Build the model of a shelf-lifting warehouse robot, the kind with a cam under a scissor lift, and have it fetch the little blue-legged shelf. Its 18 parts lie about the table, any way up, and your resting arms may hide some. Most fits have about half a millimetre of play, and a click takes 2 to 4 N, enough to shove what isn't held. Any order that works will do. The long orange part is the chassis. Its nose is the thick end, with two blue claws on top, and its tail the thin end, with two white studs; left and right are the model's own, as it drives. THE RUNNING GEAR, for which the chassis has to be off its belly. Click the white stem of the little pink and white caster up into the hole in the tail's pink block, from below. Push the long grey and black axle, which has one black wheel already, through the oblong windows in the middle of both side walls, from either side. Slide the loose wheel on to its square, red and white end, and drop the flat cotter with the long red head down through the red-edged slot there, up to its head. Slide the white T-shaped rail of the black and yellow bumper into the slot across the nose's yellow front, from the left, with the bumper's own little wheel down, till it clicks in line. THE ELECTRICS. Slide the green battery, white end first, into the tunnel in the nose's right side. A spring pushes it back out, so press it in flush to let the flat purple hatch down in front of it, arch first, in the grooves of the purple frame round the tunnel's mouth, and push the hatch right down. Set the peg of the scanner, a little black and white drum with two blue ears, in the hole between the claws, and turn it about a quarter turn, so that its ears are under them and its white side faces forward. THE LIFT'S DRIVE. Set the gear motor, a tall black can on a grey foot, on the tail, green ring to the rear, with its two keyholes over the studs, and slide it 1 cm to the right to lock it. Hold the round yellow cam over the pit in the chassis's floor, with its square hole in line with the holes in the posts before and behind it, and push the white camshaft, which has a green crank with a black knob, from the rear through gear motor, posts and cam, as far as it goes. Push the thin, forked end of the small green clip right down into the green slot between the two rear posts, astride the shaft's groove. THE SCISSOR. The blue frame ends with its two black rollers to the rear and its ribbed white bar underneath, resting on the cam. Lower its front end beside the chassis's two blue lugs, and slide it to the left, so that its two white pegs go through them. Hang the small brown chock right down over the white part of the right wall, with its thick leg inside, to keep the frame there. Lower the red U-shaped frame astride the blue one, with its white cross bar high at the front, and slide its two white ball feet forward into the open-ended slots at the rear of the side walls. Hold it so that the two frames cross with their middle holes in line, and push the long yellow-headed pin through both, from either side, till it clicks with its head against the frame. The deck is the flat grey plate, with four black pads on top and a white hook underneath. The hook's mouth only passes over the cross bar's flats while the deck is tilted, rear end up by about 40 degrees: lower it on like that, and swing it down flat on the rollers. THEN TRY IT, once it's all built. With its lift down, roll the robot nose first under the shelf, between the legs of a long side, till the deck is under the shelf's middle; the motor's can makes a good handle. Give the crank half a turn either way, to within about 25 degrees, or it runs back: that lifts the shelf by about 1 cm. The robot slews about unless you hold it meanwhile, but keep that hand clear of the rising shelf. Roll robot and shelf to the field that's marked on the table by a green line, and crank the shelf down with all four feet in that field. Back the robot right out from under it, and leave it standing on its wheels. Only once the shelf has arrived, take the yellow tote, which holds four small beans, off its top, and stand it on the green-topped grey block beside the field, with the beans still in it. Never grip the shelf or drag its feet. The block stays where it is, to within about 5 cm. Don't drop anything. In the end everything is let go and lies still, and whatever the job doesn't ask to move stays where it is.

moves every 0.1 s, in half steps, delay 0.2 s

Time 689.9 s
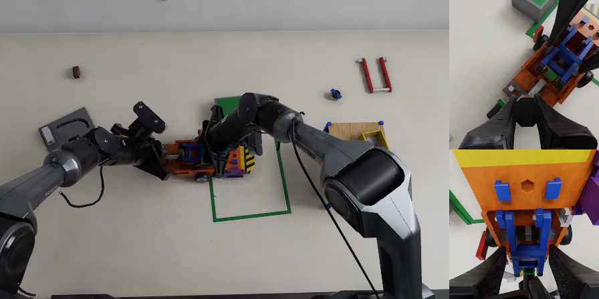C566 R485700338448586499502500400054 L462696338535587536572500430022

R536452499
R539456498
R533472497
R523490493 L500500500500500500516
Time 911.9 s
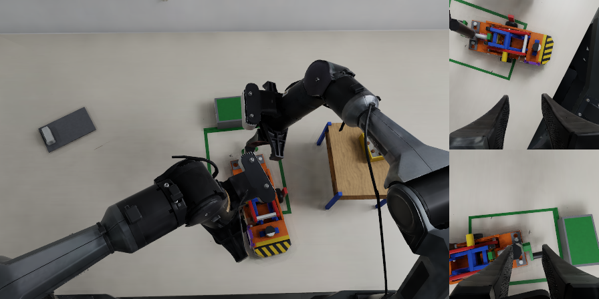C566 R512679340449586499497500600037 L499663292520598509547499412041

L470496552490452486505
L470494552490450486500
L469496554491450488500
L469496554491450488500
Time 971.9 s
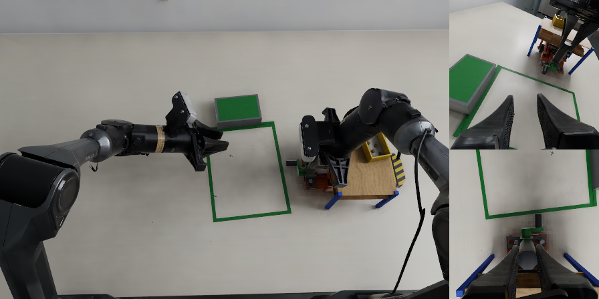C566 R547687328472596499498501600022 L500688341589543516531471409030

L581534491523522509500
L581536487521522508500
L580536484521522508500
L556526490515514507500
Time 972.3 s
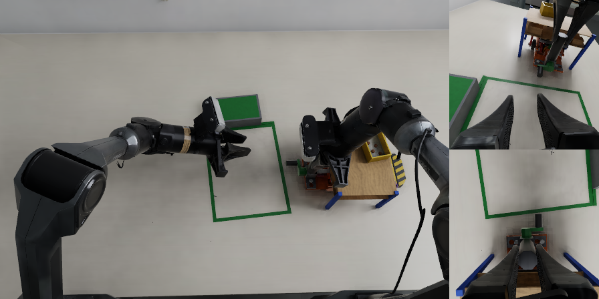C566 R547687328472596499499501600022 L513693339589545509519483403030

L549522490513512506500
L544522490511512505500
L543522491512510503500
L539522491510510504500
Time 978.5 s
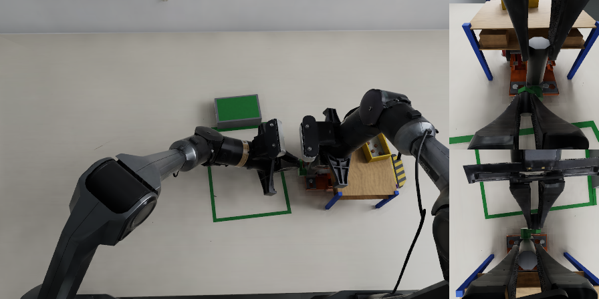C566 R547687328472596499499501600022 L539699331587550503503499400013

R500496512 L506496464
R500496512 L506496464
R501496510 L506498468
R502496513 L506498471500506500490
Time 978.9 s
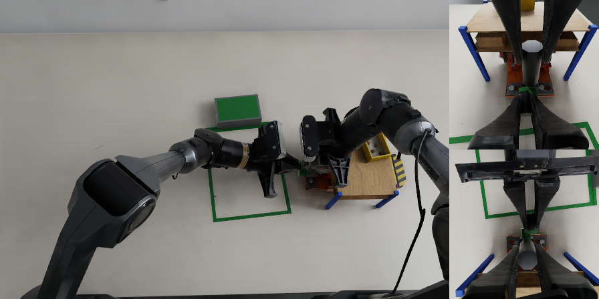C566 R547687328472596499499501600022 L540698329587549502503499400013

R501498510 L505500473500506500490
R501498510 L505500473498506499490
R501498510 L507498474497506501490
R501498510 L505500477497506501490
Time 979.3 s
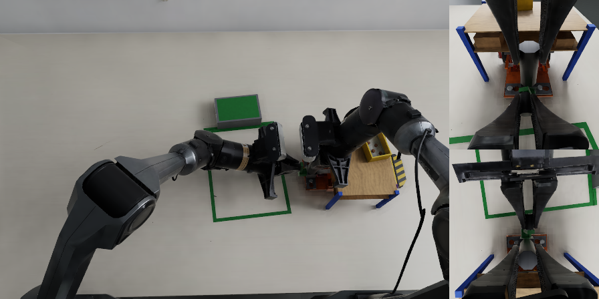C566 R547687328472596499499501600022 L540698329587549503503500400013

R501498510 L504500482
R499498509 L503500488
R497498508 L501500491
R497498505 L501500494
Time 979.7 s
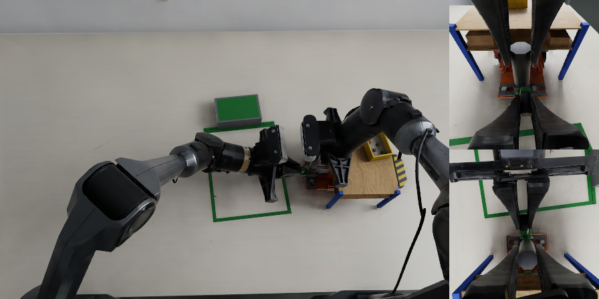C566 R548687329472596499500501600022 L540698327587549502502499400013

R498498503
R498498503
R498498503
R498498503
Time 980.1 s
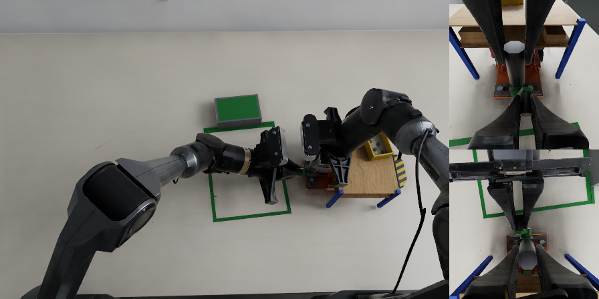C566 R548687329472596500500500600022 L540698326587550500501499400013

hold
hold
hold
hold
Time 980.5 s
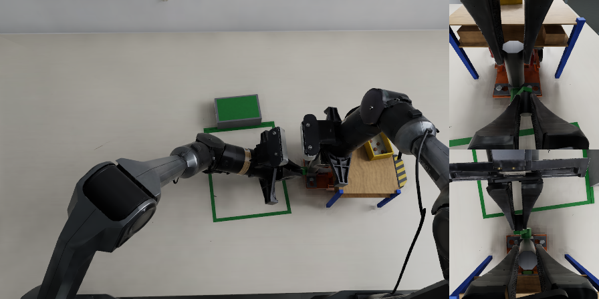C566 R548687329472596500500500600022 L540698326587550500501499400013

hold
R500500500 L499500497
L498504492500498500490
R499500497497498501490 L497508486
R500502493 L497510486
R501502491 L497508489
R502504489 L498508492503496499490
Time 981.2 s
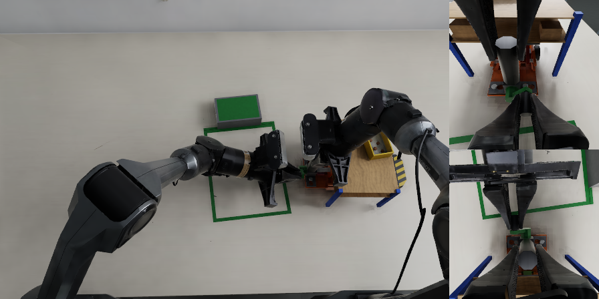C566 R548687329472596500500500600022 L540700324586550500501498400013

R503504488496496500490 L500510493
R503504488494496499490 L499512490
R503504488 L500514493
R503504488 L500518493
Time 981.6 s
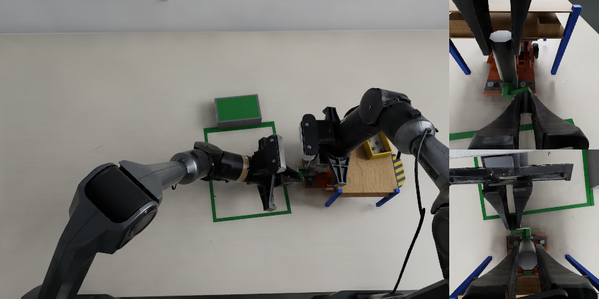C566 R547687329471596500500500600022 L539701323587550501502498400013

R503504488 L501518494502498501490
R503504488 L500520496
R503504488 L500518496
R503504488 L499518494
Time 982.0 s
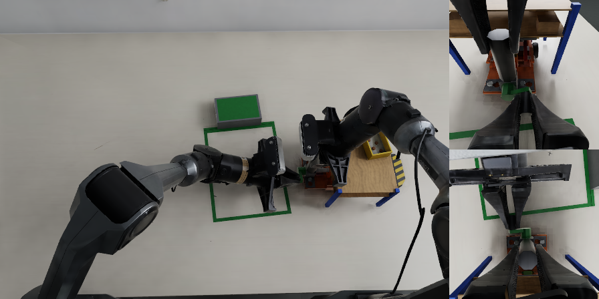C566 R547687329471596499499500600022 L539701323587549502503499400013

R503502488 L499518494
R502504489 L499518494
R502502489 L499518494
R502502489 L499518494
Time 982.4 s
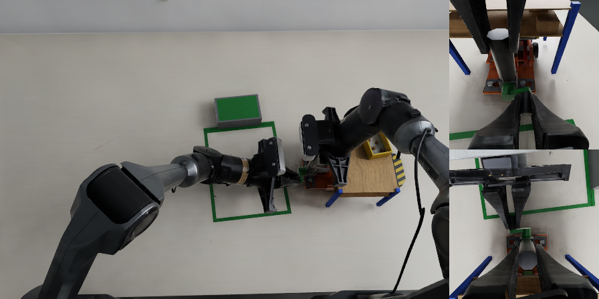C566 R547687329472596499499500600022 L540702322587549503503500400013

R502502489 L498516496
R501502491 L497510498
R501502491 L497506501
R501502494 L497504501
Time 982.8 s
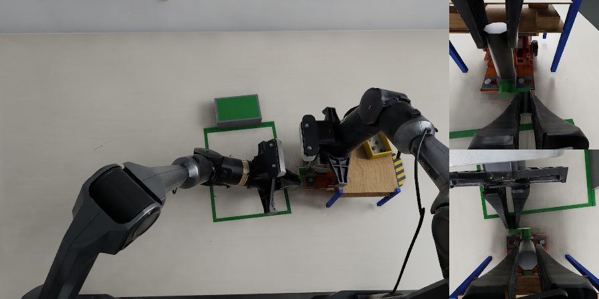C566 R547687329472596499498500600022 L540703322587549502504498400013

R501502494 L497504501
R500502496
R500502496
R500502496
R500502496
R500502496
R502502497
R500502496
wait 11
L500500500500500500517
L500500500500500500517
L496496502500500500513
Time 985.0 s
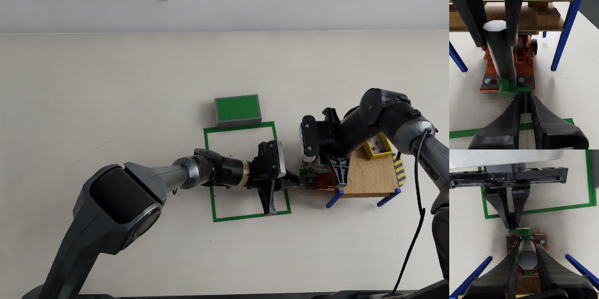C566 R547687328472596499498501600022 L540703322587549502503499400014

L490488513
L481480512
L475476510
L474470512500496496500
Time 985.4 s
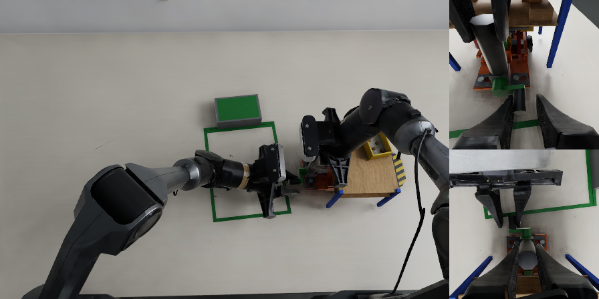C566 R547687328472596499498501600022 L539705320586551500501499400028

L483468513501496494500
L488464512501496494500
L490462513503498492500
L487462513501498491500
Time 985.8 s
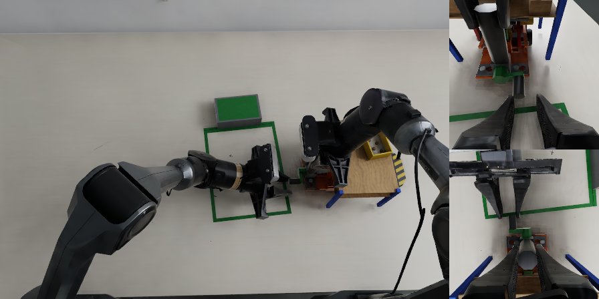C566 R547687328472596499498501600022 L535705319585553501502498400028

L485462512501498491500
L485462512500498493500
L492464514503498492500
L496468514503496492500
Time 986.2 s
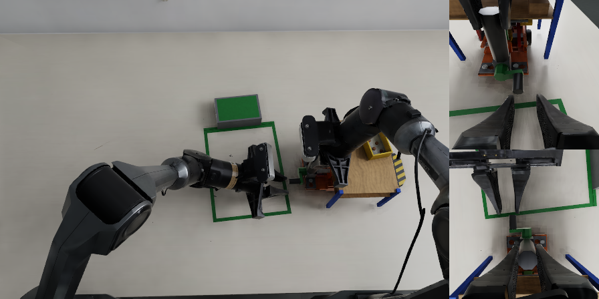C566 R547687328472596499498501600022 L533704319585552500502498400028

L499470513501496491500
L500470514500496493500
L504468517501496491500
L504468517501496491500
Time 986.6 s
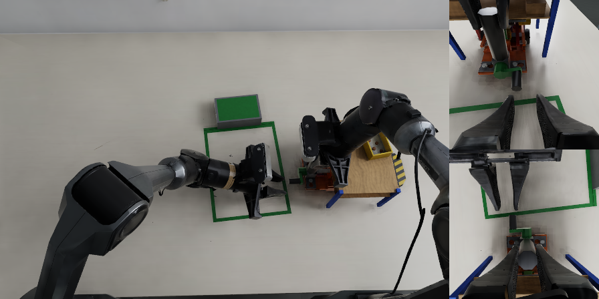C566 R547687328472596499498501600022 L532703319585553500501499400028

L503474514500496493500
L503482511500496496500
L504488509
L503492507
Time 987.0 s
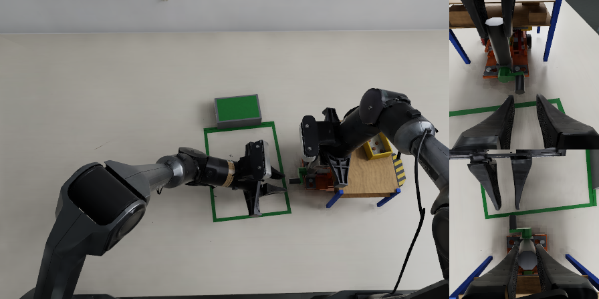C566 R547687328472596499498501600022 L532701320586551501501499400028

L502496504
hold
hold
hold
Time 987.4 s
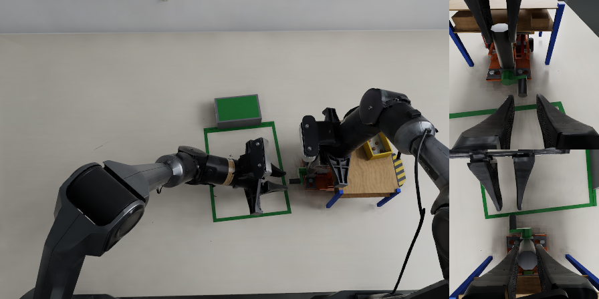C566 R547687328472596499498501600022 L532699321587550502502499400028

R496500502 L496500502
R492500502500502500490 L492502502500502500500
R483500504500504500490 L482502506500504500500
R476500504500506500490 L476502504500506500500
R466500505500508500490 L467504503500510500500
R460500508500508500490 L461506502499512502500
R453500511500510500490 L454506502499514502500
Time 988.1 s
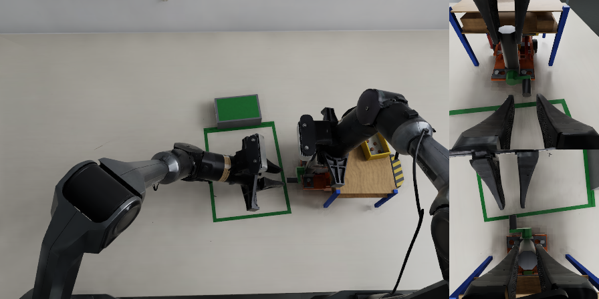C566 R546687329472596500501500600022 L530699323587549502503499400028

R449500513500512500490 L447508502499516502500
R446500516500512500490 L446508504499516502500
R443500516500512500490 L443510505499516502500
R443500516500510500490 L445510506498516503500
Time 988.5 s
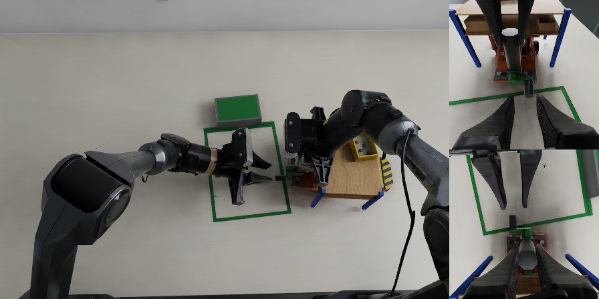C566 R539687330472596501506501600022 L523698325588548497497499400028

R443502516500510500490 L446512504498516503500
R444502515500508500490 L444516503498514503500
R442502514500506500490 L443518500496512502500
R440502513 L444518499496508502500
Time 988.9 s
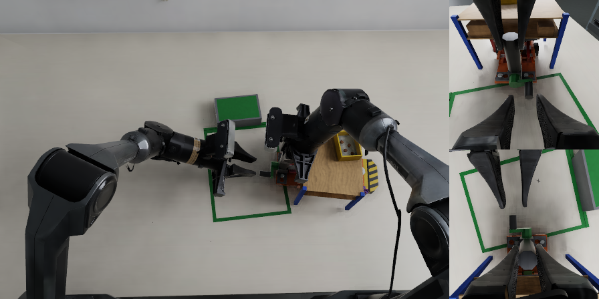C566 R531687332472596503512501599022 L514697328587548492491500400028

R442502511 L446518497496508502500
R441502508 L446518492498506503500
R442502506 L445518487
R441504504501494498490 L443518481498502503500
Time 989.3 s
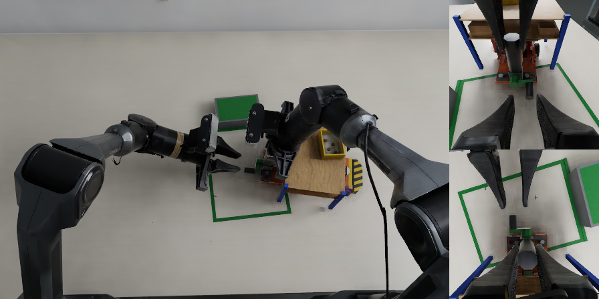C566 R522687334472596503515501599022 L506696331587548491489500401028

R441504501500492500490 L444514477498498503500
R441504496500488500490 L445510475499496502500
R440504494500486500490 L446508474499496502500
R440504491499484497490 L447508472499494502500
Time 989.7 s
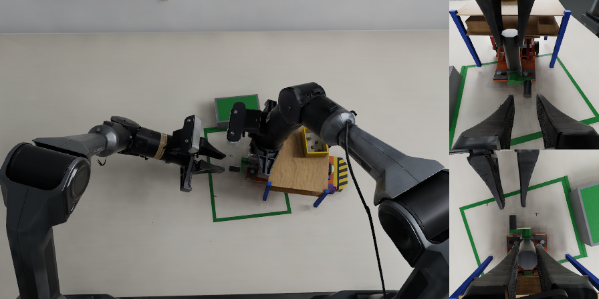C566 R514687334472596503514500599022 L497698331587548492492499400028

R440504491499482497490 L448506470500492500500
R442504488499482497490 L450506467500490500500
R443506486500482500490 L451506469500488500500
R444506484500482500490 L452506471498486499500
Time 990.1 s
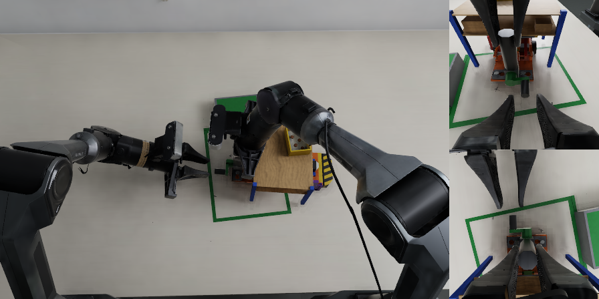C566 R505687333472596501507501600022 L488698327587549497497499400028

R447506483501482498490 L456508473499486502500
R459506486501484498490 L467508477499490502500
R465506488499486497490 L473510479499492502500
R469506490498488499490 L475510480499494502500
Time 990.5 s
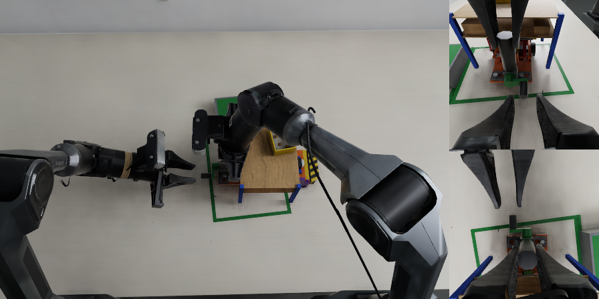C566 R497687331472596499499500600022 L481697324588548504505499400028

R471506489500488500490 L477510481499494502500
R478506494501490498490 L484510483
R479506492501490498490 L486510484
R476506492500490500490 L484510483498498503500
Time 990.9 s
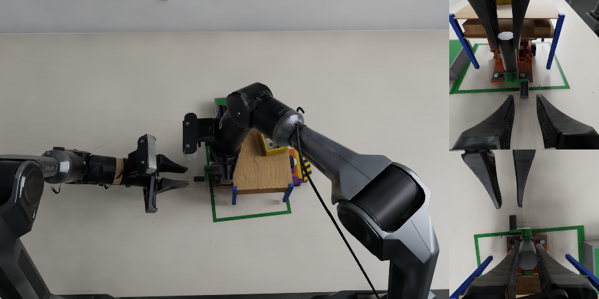C566 R493687330472596498495501600022 L477697322588547507509499400028

R476506492500490500490 L483508482498496503500
R478506494501490498490 L484510481
R479506492501492498490 L487510480499498502500
R483506494501492498490 L491510485
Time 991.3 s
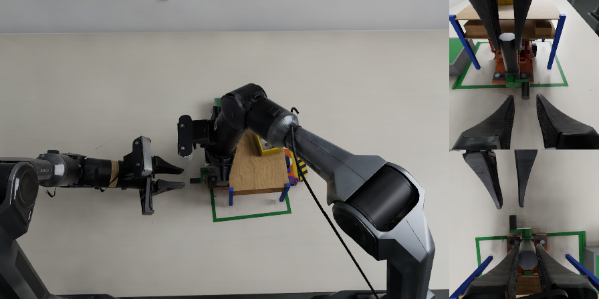C566 R491687329473596497493501600022 L475697321587548509511499401028

R488508497 L494510487
R492508497 L497510489
R494506499 L498508487
R494506499 L498510487
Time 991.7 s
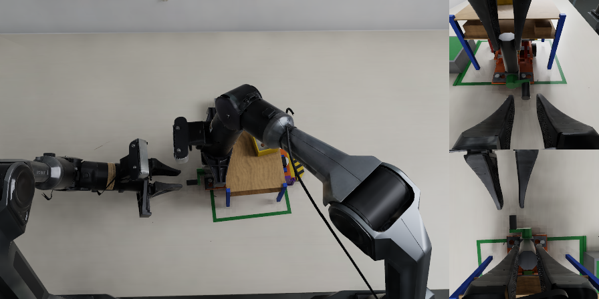C566 R489687329473596497491501600022 L474697321587548510512500401028

R494508499 L498510487
R496506500 L499508490
R497506501 L499506494
R500506500 L499504497
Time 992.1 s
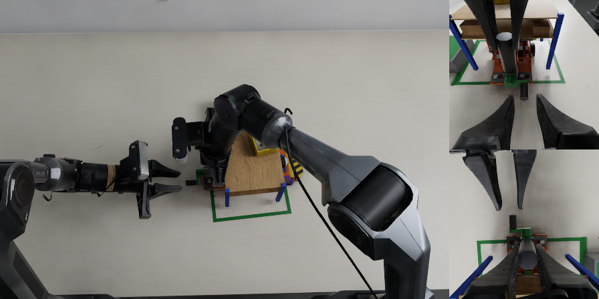C566 R488687328473596496490501600022 L474697320587548510512499401028

R502506501
R502506501
R502506501
R502506501 L509508501
R502506501 L518516502
R502506501 L524522503502502501500
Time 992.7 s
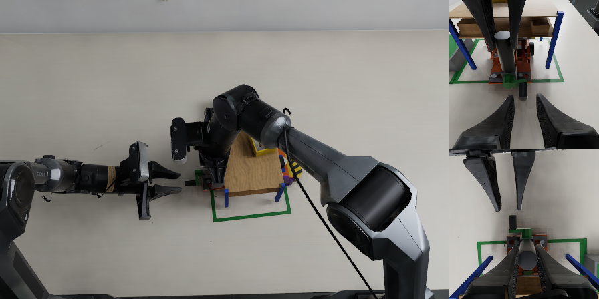C566 R488687328473596496490501599022 L474698319587548510512499401028

R502506501 L526524504
R502506501 L521518504
R502506501 L519512507
R502506501 L519508507
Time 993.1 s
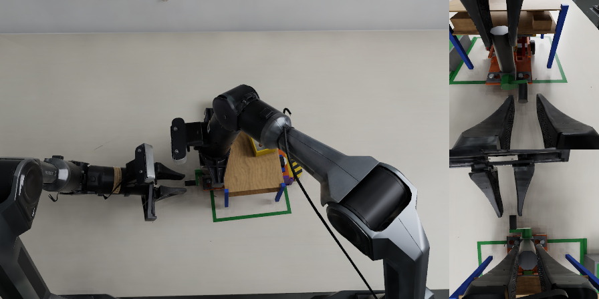C566 R488687328473596496490501599022 L476701320587548510512499401028

R502506501 L521508508
R502506501 L522510506
R502506501 L515508507
R502506501 L513506506
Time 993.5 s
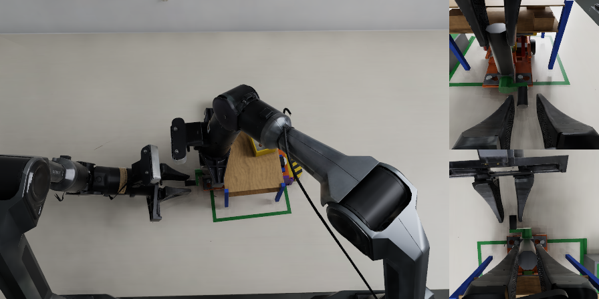C566 R488687328473596496490501599022 L479702320587549510512499401028

R502506501 L512504507
R502506501 L510504506501502498472
R502506501 L509502505501502498472
R502506501 L507502504503502499486
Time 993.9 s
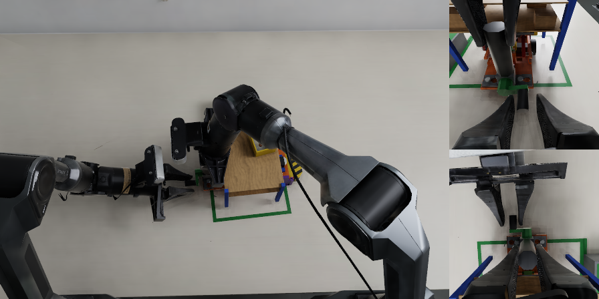C566 R488687328473596496490501599022 L480703320587549510512499401022

R502506501 L506500501501502498489
R501506503 L506500501501502498489
R501506503 L506500501501502498488
R502506501 L506498501
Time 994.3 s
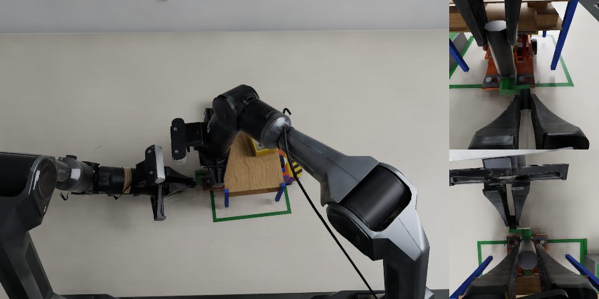C566 R488687328473596496489501599022 L480703320587549510512500401013

R501506503 L504498500
R499506502 L503498499
R499506502
R499506502
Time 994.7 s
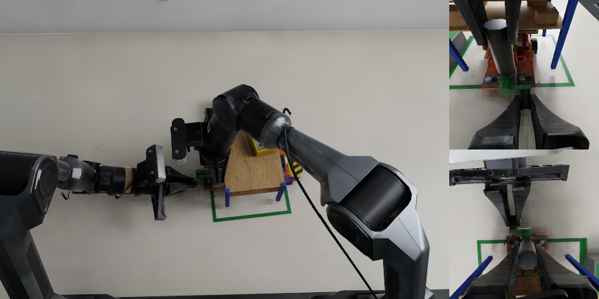C566 R488687328473596496489501599022 L481704321587548510512500401013

R499506502
R499506502
R499506502
R499506502
R499506502
R499506502
R499506502
R499506502
R499506502
R499506502
R499506502
R499506502
R499506502
R499506502
R499506502
R499506502
R499506502
R499506502
R499504502 L497496501
R499504502 L494494501
R497504501 L494490501
R498504499 L495484504
R498504499 L493480507
R498504499 L493476512
R498504499 L493478515
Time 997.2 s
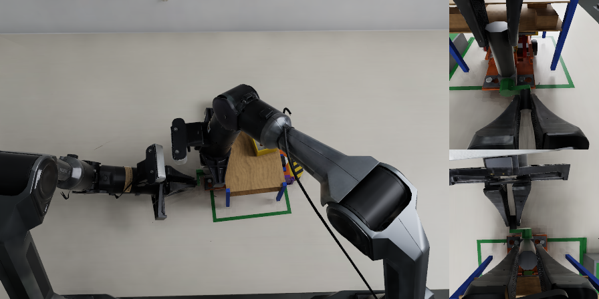C566 R488687328474596496489501599022 L481703321587548510512499401013

R498506499 L493478515
R498504499 L491480518
R498506499 L492480521
R498504499 L491482525
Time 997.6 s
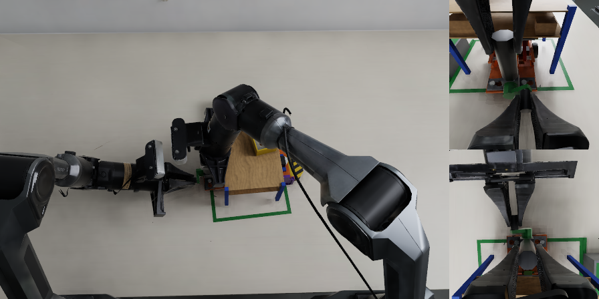C566 R488687328474596496489501599022 L481701322587548509511499401013

R498504499 L492482528
R498504499 L491486530
R497504498 L490488531
R497504498 L490492531
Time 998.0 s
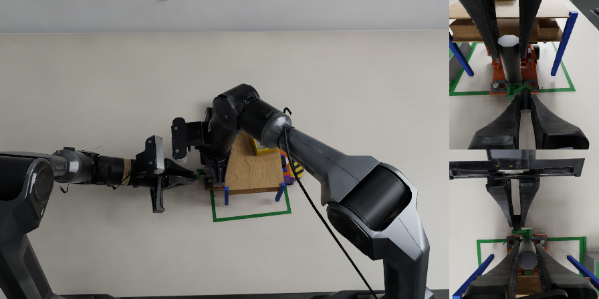C566 R489687329474596497490501599022 L481699324587548507509499400013

R497504498 L488498530
R497504498 L490506524
R497504498 L491508523
R497504498 L490512520
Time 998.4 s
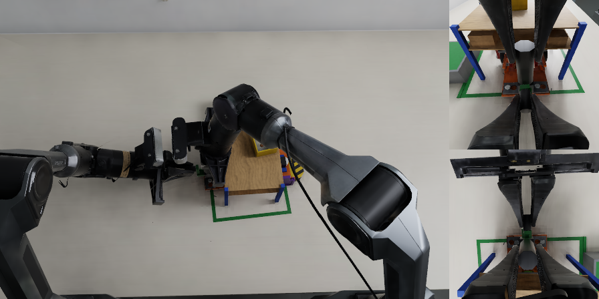C566 R489687329474596497490501599022 L480698328588547509510501400013

R497504498 L490516520
R497504498 L489518517
R496504500 L491520515
R496504500 L491516511
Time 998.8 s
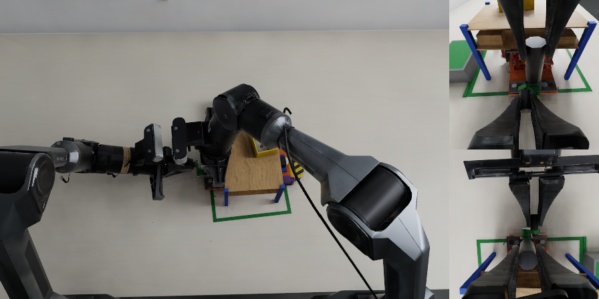C566 R489687329474596497490501599022 L480699331588547509510501401013

R496504500 L490518508
R496504500 L490522508
R496504500 L491520506
R497504501 L491520504
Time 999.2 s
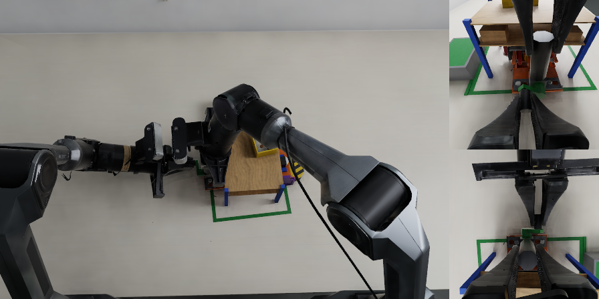C566 R489687328474596497490501599022 L480701332588547509510501401013

R497504501 L491520504
R497504501 L492520502
R497504501 L492520502
R497504501 L493516500
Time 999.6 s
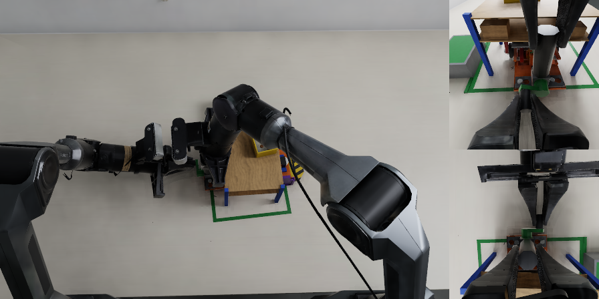C566 R488687328474596496490501599022 L480702333588547510510501401013

R497504501 L493514500
R497504501 L493512500
R497504501 L493510500
R497504501 L493510500
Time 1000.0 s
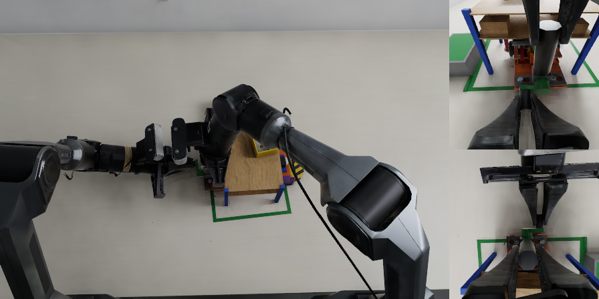C566 R488688328474596496490501599022 L480703333588547510511501401013

R497504501 L493510500
R497504501 L493510500
R499504502 L494508501
R499504502 L494506501
